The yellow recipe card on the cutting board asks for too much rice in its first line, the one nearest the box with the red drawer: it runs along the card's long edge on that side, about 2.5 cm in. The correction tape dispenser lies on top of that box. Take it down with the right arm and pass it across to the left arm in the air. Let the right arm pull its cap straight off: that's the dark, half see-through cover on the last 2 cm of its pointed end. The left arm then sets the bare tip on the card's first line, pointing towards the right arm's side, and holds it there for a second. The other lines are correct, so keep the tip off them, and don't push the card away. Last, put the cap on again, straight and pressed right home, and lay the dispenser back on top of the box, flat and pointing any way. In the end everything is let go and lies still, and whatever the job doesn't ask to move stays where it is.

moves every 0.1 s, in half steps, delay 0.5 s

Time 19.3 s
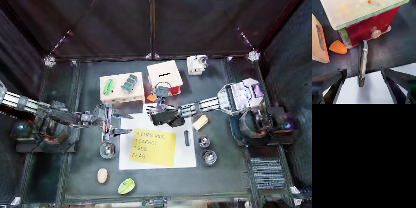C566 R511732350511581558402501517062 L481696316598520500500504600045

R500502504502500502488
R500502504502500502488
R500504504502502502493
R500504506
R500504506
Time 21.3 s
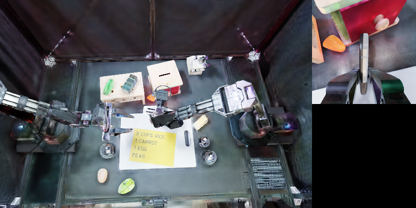C566 R511740351510581558402499518013 L482696317598519500499504600045

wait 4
R497478488
R495456476
R500424468
R502398460
R508388460500490504490
R510390461500482502490
R502418462500470502490
R498446464500460500490
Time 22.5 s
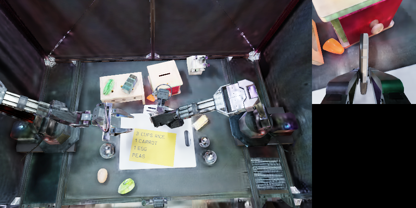C566 R512734350512580558402500520013 L482696317598519500499504600045

R490472467502454500490
R488486467502452500490
R486492469502452500490
R484494469502452500490
R484494469502452500490
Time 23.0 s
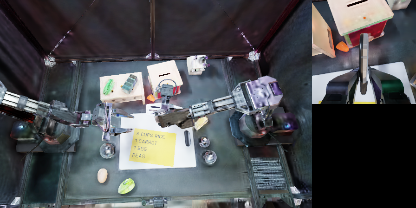C566 R514713343502581559400499505013 L482696317598519500499504600045

R484494467502452500490
R484492467502452500490
R484494467500452500490
R484494467500452500490
R484494465500452500490
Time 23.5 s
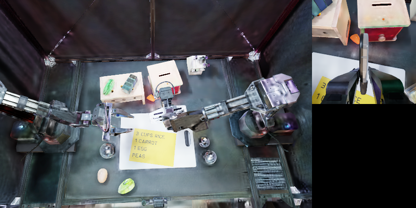C566 R512710337481581556405499470013 L482696317598519500499504600045

R484496463500452500490
R484496463500452500490
R484496463500452502490
R484496463500452502490
R486498467500454500490
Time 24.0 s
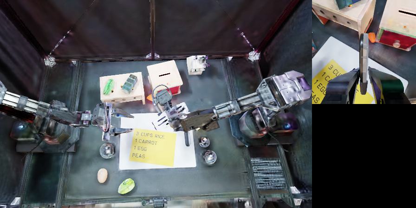C566 R510706332461581545423499436013 L482696317598519500499504600045

R486498469500454500490
R484498469498454500490
R484496471498456500490
R487502479498474500490
R489502481496478500490
